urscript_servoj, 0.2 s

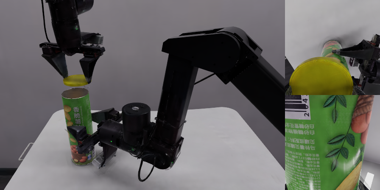R joints 58 141 60 80 0 178, 302 177 121, 53 85 -2, -85 53 -1, 65. L joints -20 102 93 -74 0 3, 338 182 236, 10 -5 -99, -39 -92 1, 70. Camera -227 28 447, 91 -2 -42, -3 -100 0
servoj([1.0097, 2.4662, 1.0508, 1.3973, -0.0019, 3.1056]) # right
rq_move(66) # right
servoj([-0.3524, 1.7768, 1.6318, -1.3001, -0.0051, 0.0558]) # left
rq_move(52) # left

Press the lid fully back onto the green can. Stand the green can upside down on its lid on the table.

rq_move(182) # right
servoj([-0.3800, 1.6640, 1.4990, -1.2638, -0.0126, 0.0239]) # left
rq_move(169) # left
